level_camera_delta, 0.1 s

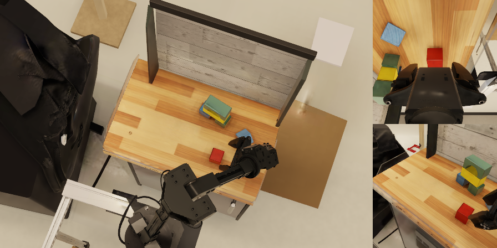R 100 1377 291, -45 87 19, -37 1 -93, 51. Camera 1442, 0 97 26, 100 0 0

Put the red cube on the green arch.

R490514504500498500501
